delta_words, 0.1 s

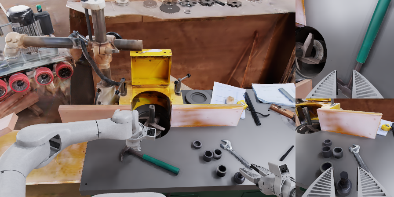R 447 920 569, -28 58 77, 94 0 34, 52. L -30 953 719, 11 93 36, -8 37 -93, 34. Camera 1030, 1 67 74, 100 -1 0

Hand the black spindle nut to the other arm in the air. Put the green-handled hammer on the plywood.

R left 1 away 1 tipaway 0 close 1 L up 11 near 8 tipnear 1 cw 9 tipleft 8 open 5
